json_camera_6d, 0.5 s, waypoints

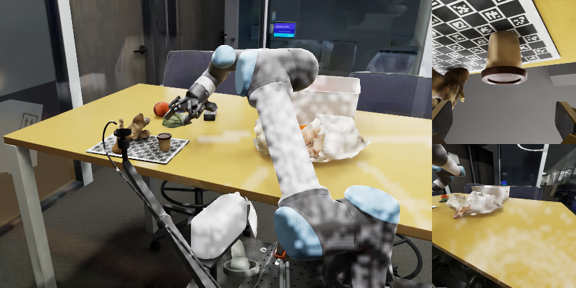R -145 -87 1396, -59 72 -36, 72 27 -64, 85. Camera 568, 0 -92 -39
{"arm": {"position": [-0.145, -0.087, 1.396], "rotation": [0.371, 0.636, 0.676, 0.718, 0.266, -0.643], "gripper": 0.085}}

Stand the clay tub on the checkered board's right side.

{"done": true}
